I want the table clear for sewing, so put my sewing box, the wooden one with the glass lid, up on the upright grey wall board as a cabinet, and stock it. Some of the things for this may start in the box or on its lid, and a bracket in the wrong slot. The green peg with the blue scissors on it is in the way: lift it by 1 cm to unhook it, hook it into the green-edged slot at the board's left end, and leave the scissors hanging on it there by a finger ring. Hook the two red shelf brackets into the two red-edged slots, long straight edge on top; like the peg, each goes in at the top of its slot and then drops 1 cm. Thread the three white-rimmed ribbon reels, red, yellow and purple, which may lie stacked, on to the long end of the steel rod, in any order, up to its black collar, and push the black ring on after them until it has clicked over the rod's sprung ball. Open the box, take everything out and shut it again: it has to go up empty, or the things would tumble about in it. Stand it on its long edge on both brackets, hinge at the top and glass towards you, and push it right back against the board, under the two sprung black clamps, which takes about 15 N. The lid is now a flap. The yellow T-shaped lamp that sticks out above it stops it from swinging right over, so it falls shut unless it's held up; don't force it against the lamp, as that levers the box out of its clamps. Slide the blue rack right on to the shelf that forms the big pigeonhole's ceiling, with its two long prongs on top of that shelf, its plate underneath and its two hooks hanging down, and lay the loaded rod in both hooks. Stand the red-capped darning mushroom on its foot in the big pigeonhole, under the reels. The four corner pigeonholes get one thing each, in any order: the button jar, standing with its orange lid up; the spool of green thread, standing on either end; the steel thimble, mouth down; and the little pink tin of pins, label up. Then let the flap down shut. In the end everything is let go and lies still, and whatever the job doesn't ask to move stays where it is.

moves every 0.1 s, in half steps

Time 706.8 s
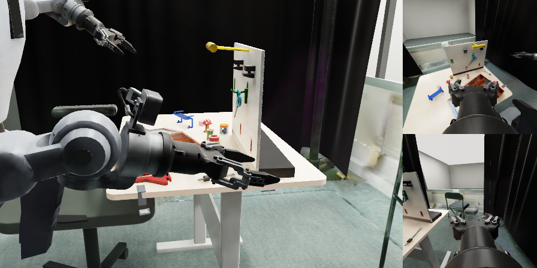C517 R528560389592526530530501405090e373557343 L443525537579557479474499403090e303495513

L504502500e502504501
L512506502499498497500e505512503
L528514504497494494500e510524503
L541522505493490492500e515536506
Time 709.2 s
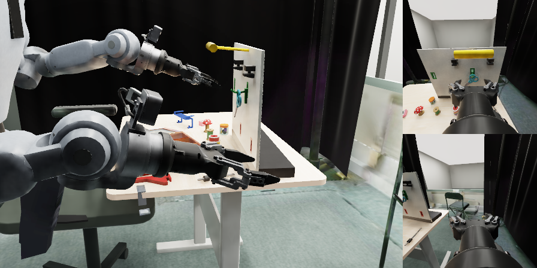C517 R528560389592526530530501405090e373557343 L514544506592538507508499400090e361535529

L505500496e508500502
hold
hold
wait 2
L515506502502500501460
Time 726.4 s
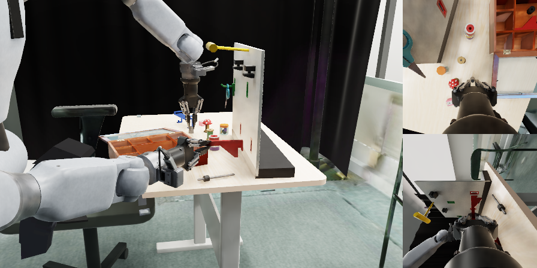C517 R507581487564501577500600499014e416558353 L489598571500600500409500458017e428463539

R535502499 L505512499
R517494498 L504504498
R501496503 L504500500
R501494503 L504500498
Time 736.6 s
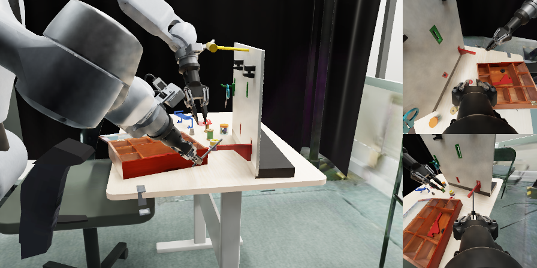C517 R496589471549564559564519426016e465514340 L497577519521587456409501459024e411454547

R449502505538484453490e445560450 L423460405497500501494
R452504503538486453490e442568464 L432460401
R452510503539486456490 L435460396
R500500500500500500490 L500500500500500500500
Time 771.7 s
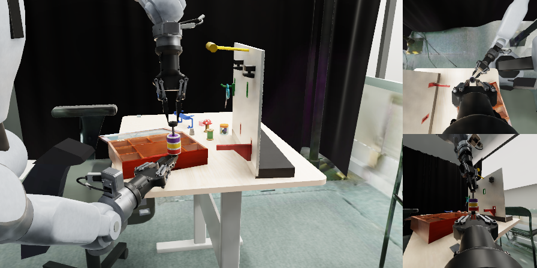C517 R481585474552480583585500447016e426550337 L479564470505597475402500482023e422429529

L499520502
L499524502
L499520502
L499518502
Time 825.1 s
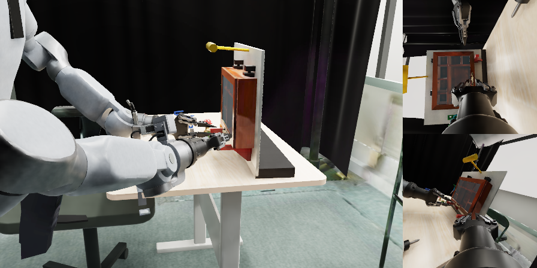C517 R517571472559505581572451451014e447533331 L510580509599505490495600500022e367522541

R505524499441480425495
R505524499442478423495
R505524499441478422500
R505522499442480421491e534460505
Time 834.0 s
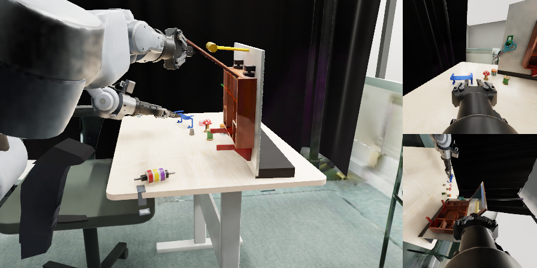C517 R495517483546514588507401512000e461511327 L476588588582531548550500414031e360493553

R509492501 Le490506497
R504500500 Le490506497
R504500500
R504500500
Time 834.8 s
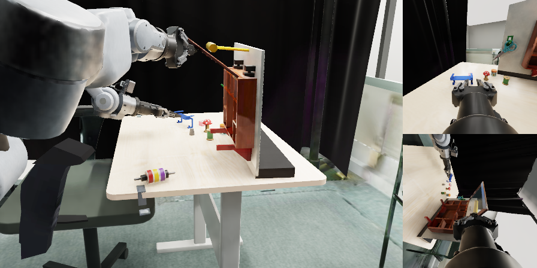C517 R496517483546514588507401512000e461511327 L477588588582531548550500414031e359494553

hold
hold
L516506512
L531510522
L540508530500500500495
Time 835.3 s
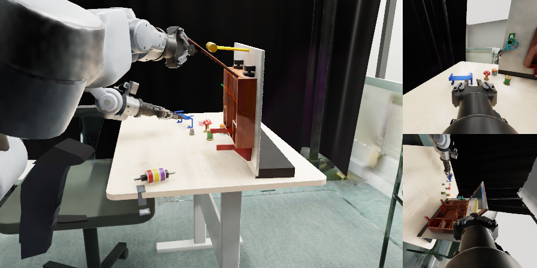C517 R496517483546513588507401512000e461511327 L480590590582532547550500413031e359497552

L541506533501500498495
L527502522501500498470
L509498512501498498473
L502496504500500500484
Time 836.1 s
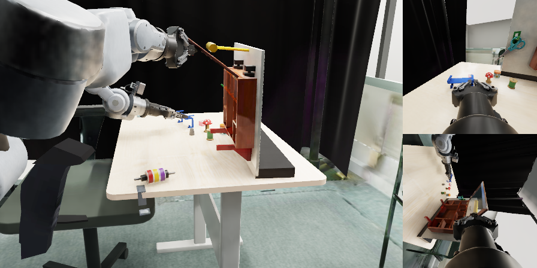C517 R496517483546513588507401512000e461511327 L485591593582531547550500413010e360502550

hold
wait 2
L500470500
L499442497
L507432472503504499491
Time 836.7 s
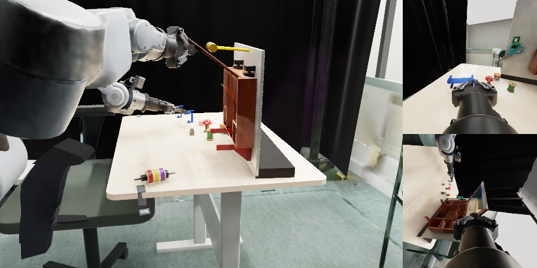C517 R496517483546513588507401512000e461511327 L484584593582531547550500413010e360496552

L512444442501508498491
L514462407498512499491
L518464393500514500491
L519468382497516501491
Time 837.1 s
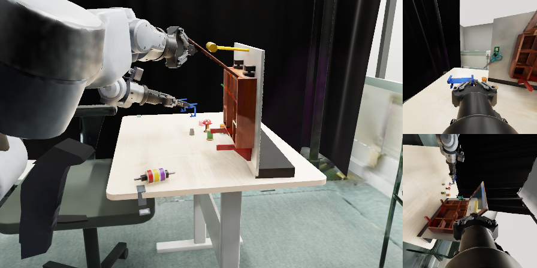C517 R496517483546513588507401512000e461511327 L488575576586531541543500410010e360487554

L518470384497516501491
L519468386499514502491e496496500
L517470385499514502491e494504499
L520464385498514499491
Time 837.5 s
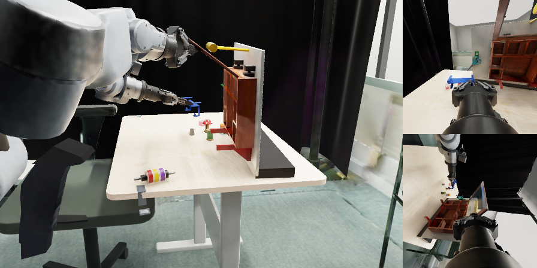C517 R496517483546513588507401512000e461511327 L491568554589532532533501406010e360486554

L519466386498514499491
L519464386497514498491
L519464386498514499491
L519464386498514499491
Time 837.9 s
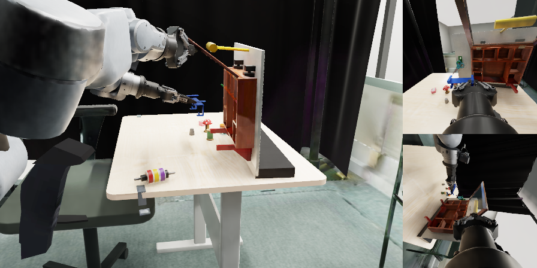C517 R496517483546513588507401512000e461511327 L495562532592532523524501403010e360490554

L520462385497514498491
L519462386498514499491
L519462386498514499491
L520462389498514499491
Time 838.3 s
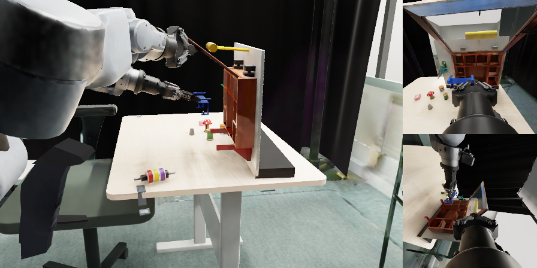C517 R496517483546513588507401512000e461511327 L498555509594532514514501401010e361501551

L520462392497514498491
L533468427498510496491
L543478458499506497491
L553486489
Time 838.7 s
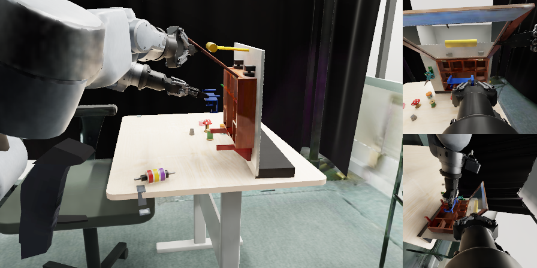C517 R496517483546513588507401512000e461511327 L505550496595532507507500400010e364512547

L557488501
L536494505
L512498502
hold
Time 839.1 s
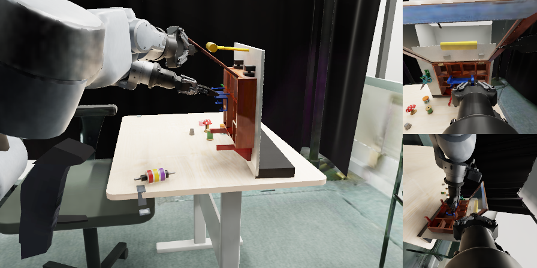C517 R496517483546513588507401512000e461511327 L511549497595531507508500400010e368516545

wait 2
L504500500
L507500500
L510500499
L507502500
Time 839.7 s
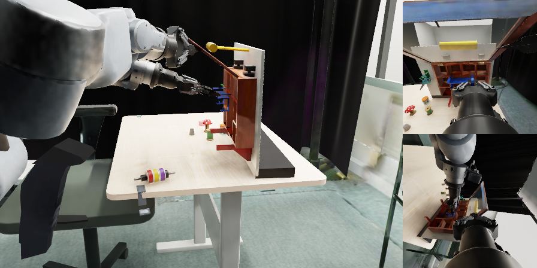C517 R496517483546513588507401512000e461511327 L512549497595531507508500400010e369517545

L507500500
L510500499
L512500500
L509500501
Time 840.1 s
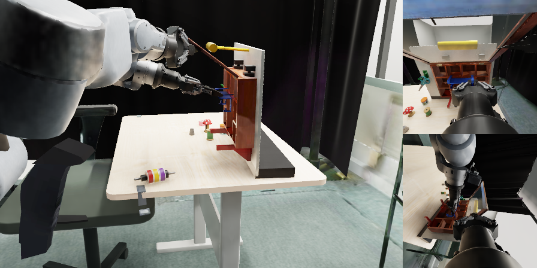C517 R496517483546513588507401512000e461511327 L514550497595531507508500400010e370518544

L504504500
L503508499
L503506499
L505502499
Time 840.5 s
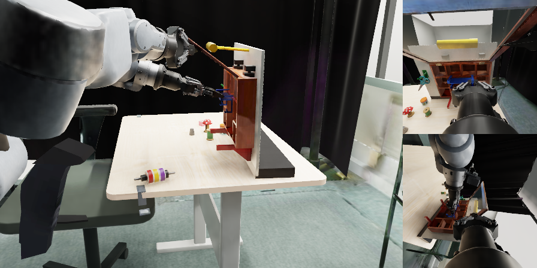C517 R496517483546513588507401512000e461511327 L515550497595531507508500400010e370519544

L507500500
L509500501
L509500501
L510500499
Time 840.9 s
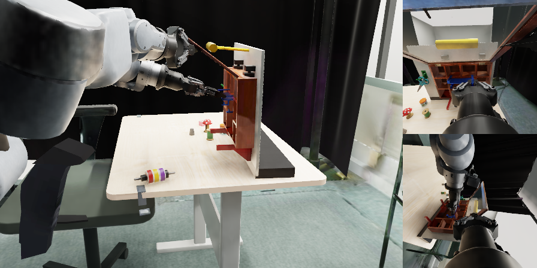C517 R496517483546513588507401512000e461511327 L516550497595531507508500400010e371520543

L510500499
L511500501
L509500501
L509500501
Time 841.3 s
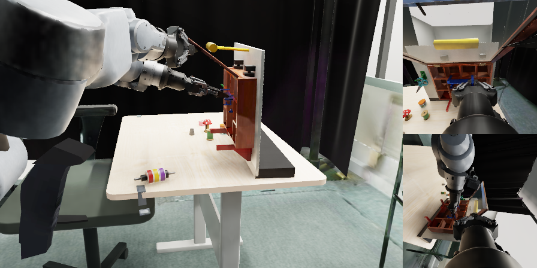C517 R496517483546513588507401512000e461511327 L518550497595531507508500400010e373521543

L510500499
L509500501
L507500500
L505502499
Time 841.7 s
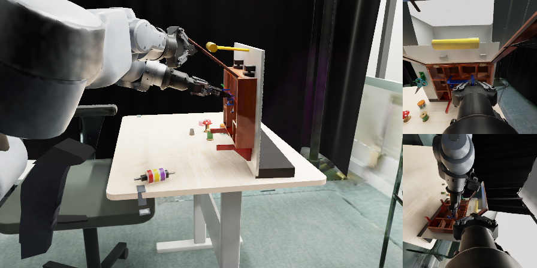C517 R496517483546513588507401512000e461511327 L520550497595531507508500400010e374522542

hold
hold
hold
L500500500499502502514
L500500500499502502513
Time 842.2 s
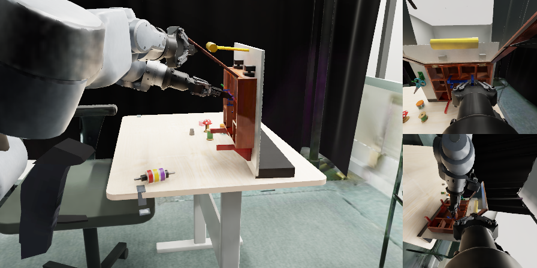C517 R496517483546513588507401512000e461511327 L520551497595532506507500400015e374522542

L499500502500500500511
L499498502
hold
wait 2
L482500499
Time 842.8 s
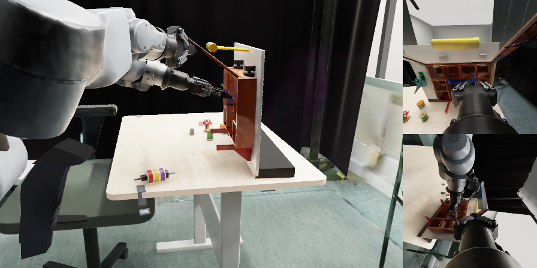C517 R496517483546513588507401512000e461511327 L519551497595532507507500400022e373521543

L462500499
L467506521502500501509
L482508543502500501509
L493508561500498500516
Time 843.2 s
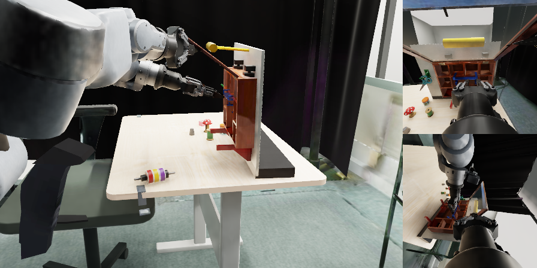C517 R496517483546513588507401512000e461511327 L514551502595531506507499400031e369515546

L496512563500498500511
L508508542502500501507
L518506522
L524500507
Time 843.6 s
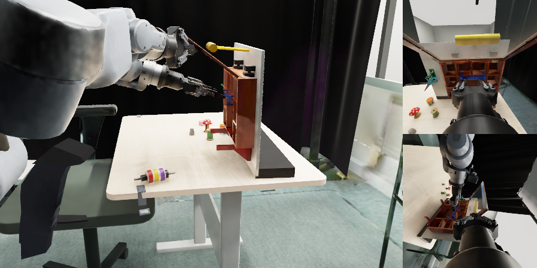C517 R496517483546513588507401512000e461511327 L516552509595532507507500400040e368511548

L526500503
L516500500
L506502501
hold
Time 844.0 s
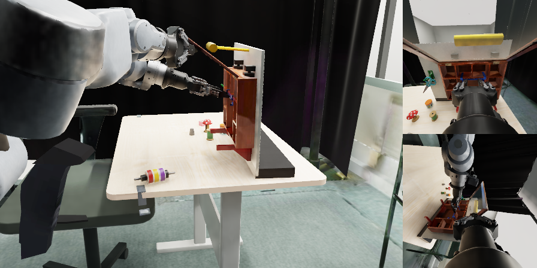C517 R496517483546513588507401512000e461511327 L519552509595532507507500400040e369512547

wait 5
L468506496
L435510493
L416522477494500510500
L419530465486500520500
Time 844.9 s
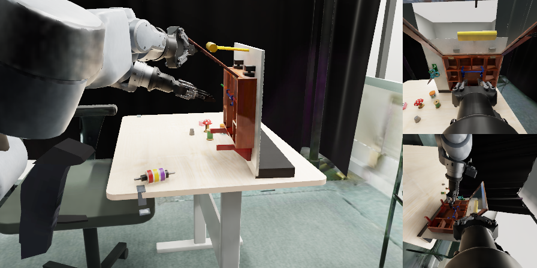C517 R496517483546513588507401512000e461511327 L506556507593537506508497400040e364505550

L424538447478502531500
L427546438473502540500
L430546432472502541500
L430546432469502542500
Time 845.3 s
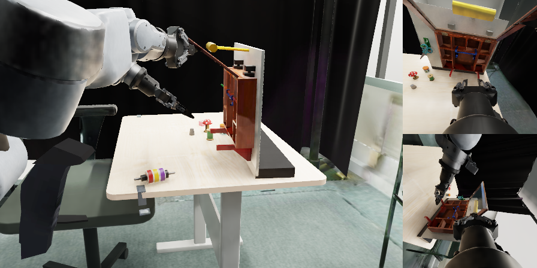C517 R496517483546513588507401512000e461511327 L490567494578563495511479403040e363500552

L431544435469502542500
L433542441472502541500
L434546439472502541500
L436548438470500540500e506534490
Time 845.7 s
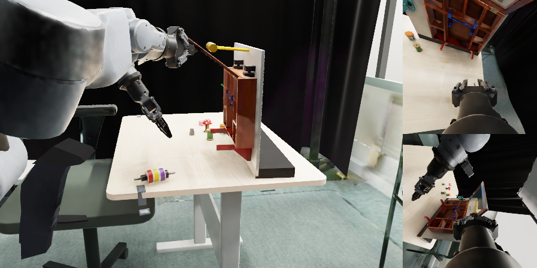C517 R496517483546513588507401512000e461511327 L475577481554581478520462409040e364502551

L434550442471500543500
L434550442471500543500
L436550443471500543500
L433554441471500543500
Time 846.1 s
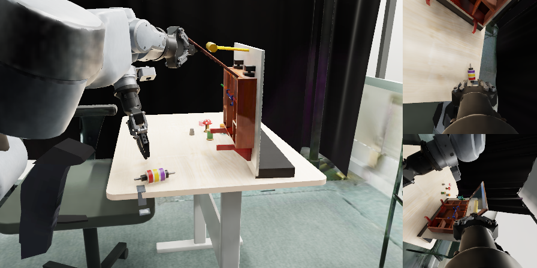C517 R496517483546513588507401512000e461511327 L460587468526587459533451419040e366509549

L463534467483500525500e517510498
L490514494496500507500e510492506
L501500505
hold
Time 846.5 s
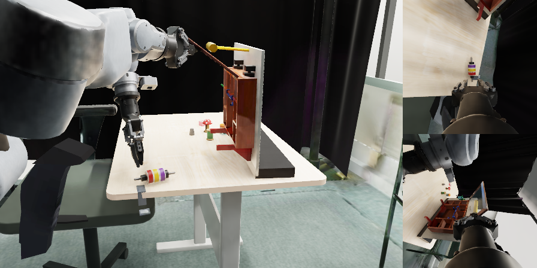C517 R496517483546513588507401512000e461511327 L457590465521587455537450421040e368511548

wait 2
L503512495
L507524488
L507532483500498500494
L509532484500498500494e516514496
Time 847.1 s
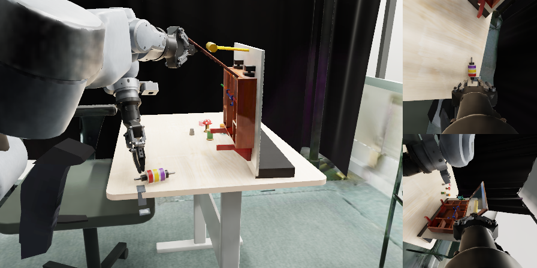C517 R496517483546513588507401512000e461511327 L459595463521587455537450422037e369514546

L507532483499500502494e520508498
L506532485
L503518490500498500466
L500506496498498499467
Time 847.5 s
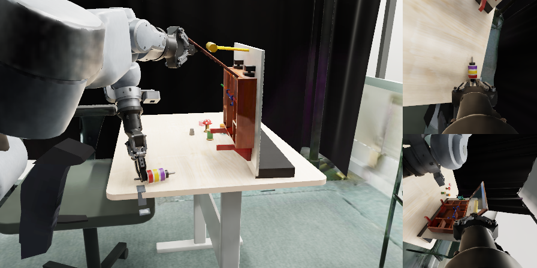C517 R496517483546513588507401512000e461511327 L460600461521587455538450422019e372516546

L501500498498500499479
L500500500500500500484
L500500500500500500484
L500500500500500500484
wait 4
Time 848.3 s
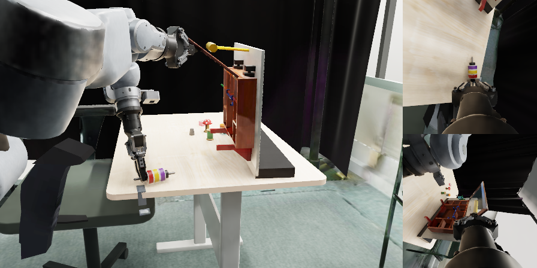C517 R496517483546513588507401512000e461511327 L460600461521587455537450422017e371516546

L502472501
L503442502
L525430517495488488490
L539436529490476478490
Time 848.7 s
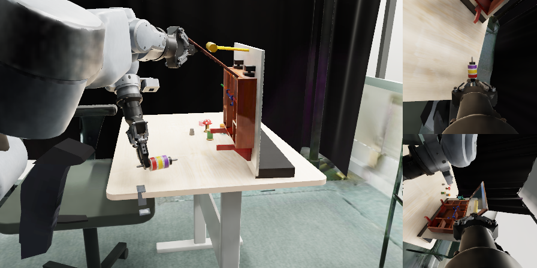C517 R496517483546513588507401512000e461511327 L463589462529584453540445426017e370509549

L545452546485464470490e452406532
L555456552481458464490
L553464560481456464490
L552464558480454466490
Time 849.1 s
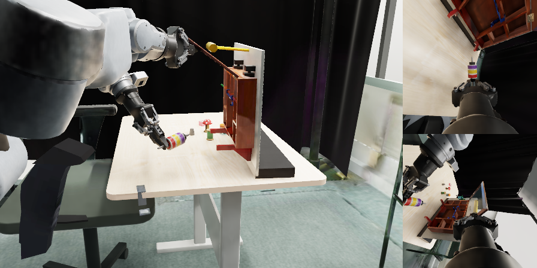C517 R496517483546513588507401512000e461511327 L476579473563564457542425449017e362494553

L554464559480454466490
L555462557479456465490
L557464558477454464490
L559464559477452464490
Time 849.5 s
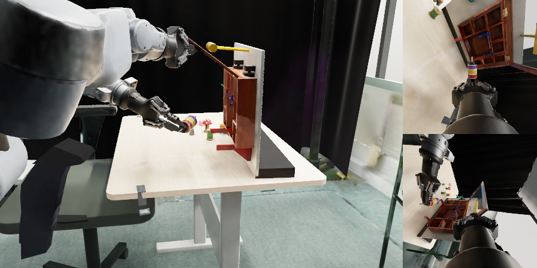C517 R496517483546513588507401512000e461511327 L489570485589538475532408476017e357499550

L560464557477452464490
L561460558478454462490
L562464552482460467490
L566464549484464472490e497620417
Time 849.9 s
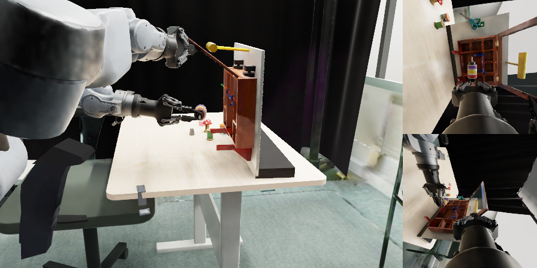C517 R496517483546513588507401512000e461511327 L501563496599513501513401497017e354521539

L571470534489478482490e514592435
L570480522495490493490
L574478515
L574480508
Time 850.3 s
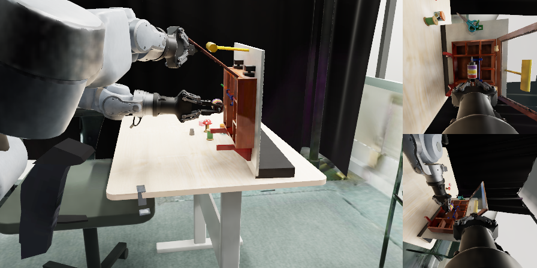C517 R496517483546513588507401512000e461511327 L515559500599508507508400501017e359533531

L545488503e531524483
L516494500e507514488
hold
hold
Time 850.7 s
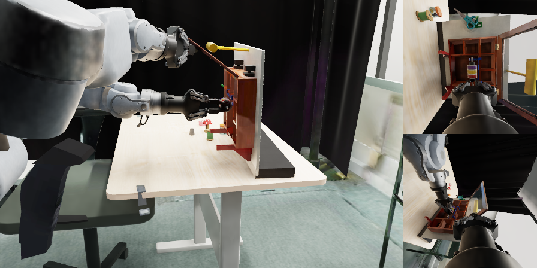C517 R496517483546513588507401512000e461511327 L519558500599507507507400501017e362536529

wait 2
L507496500
L514494499
L521494500
L522496499
